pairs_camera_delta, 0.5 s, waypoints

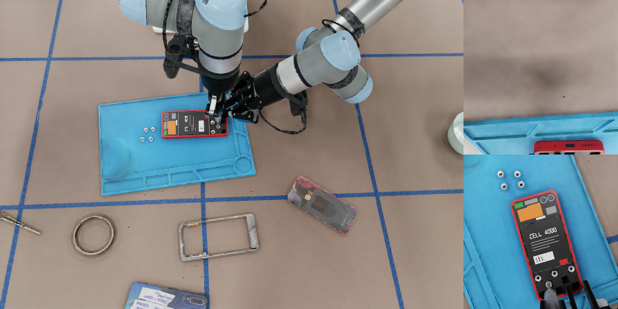R -30 -102 820, -5 41 91, 22 -89 41, 15. L -16 -109 900, -75 31 58, 6 91 -41, 22. Camera 805, 5 -41 -91

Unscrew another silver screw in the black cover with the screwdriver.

R: position x=+0 y=+3 z=-2 rotation rx=+1.8 ry=-16.6 rz=-36.4 grip=-15
